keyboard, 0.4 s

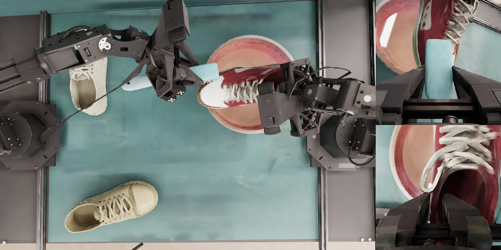R 212 637 84, -22 97 12, -20 -17 97, 11. L 24 591 129, 78 60 -15, 12 -39 -91, 30. Camera 854, 0 100 3, 100 0 0

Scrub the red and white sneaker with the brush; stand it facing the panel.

R> a5 f1 s3 e1 j1 x11 L> a4 f11 w16 k14 l6 x30
